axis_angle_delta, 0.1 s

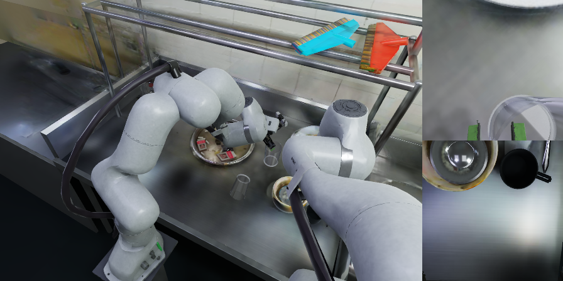R 348 -171 313, 23 -1 -97, 7 -100 3, 87. L 659 57 90, 38 -32 -87, -65 -76 -1, 23. Camera -274 -129 984, 64 35 -69, 48 -88 0

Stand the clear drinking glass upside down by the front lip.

right position: 0.3 4.9 -1.7; rotation: 0.19 0.98 0.00 4.7
left position: 0.2 0.3 0.1; rotation: 0.49 -0.81 0.31 1.5; gripper: 0.0
